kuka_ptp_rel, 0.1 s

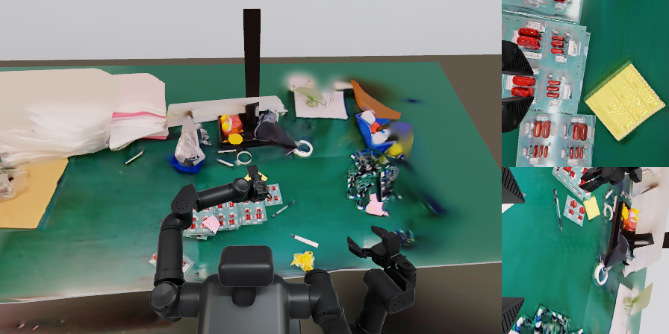R joints 25 -21 -75 -153 1 73 96, 269 -450 275, 76 31 -58, 38 -92 0, 108. L joints 94 170 80 -74 163 8 76, 513 -51 72, 13 4 -99, 23 -97 -1, 27. Camera -97 -28 1357, 53 1 -85, 0 -100 -1

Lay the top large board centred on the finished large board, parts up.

L: PTP_REL {A1 -1.54, A2 -1.76, A3 1.16, A4 -3.16, A5 1.12, A6 -0.81, A7 1.91}
L: GRIP(10.1)
